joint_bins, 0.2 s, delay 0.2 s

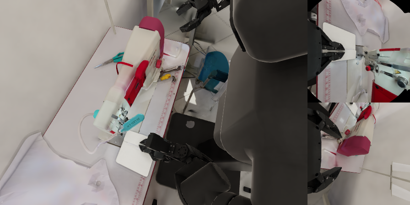R joints 51 -14 -59 -138 -24 38 57, 260 -438 203, 74 32 -59, 38 -93 -3, 108. L joints 44 26 -28 -139 24 31 44, 232 122 34, 71 0 -70, 0 -100 0, 9. Camera 161 183 703, 12 -37 -92, -95 -32 0

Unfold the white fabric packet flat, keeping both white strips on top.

128 128 128 128 128 128 128 255 129 128 128 127 128 128 128 0
